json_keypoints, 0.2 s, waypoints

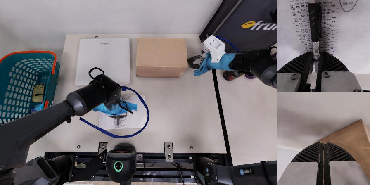R 447 -259 54, 45 47 -76, -68 73 4, 0. L 199 71 17, -18 1 -98, 1 -100 -1, 10. Camera 141 -24 583, 28 1 -96, 1 -100 -1
{"right": {"points": [392.9, -315.6, 145.5, 453.9, -266.5, 54.0, 440.2, -251.9, 54.9]}, "left": {"points": [221.3, 69.7, 135.0, 199.3, 55.8, 16.9, 198.9, 86.3, 17.3]}}

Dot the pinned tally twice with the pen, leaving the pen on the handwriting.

{"right": {"points": [412.0, -320.4, 155.2, 478.9, -269.2, 69.1, 464.9, -254.9, 69.1]}, "left": {"points": [223.1, 66.8, 139.5, 203.3, 55.2, 21.3, 202.9, 75.2, 21.1]}}
